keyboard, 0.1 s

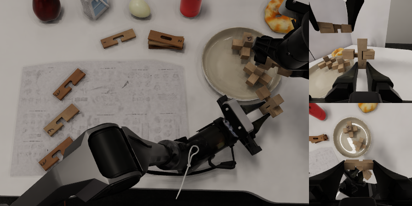R 263 676 355, -3 98 21, 94 10 -31, 69. L 256 779 290, 85 11 52, 51 10 -86, 19. Camera 859, 1 93 37, 100 -1 0

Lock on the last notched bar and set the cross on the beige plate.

R> a1 f1 s2 q4 x13 L> x13
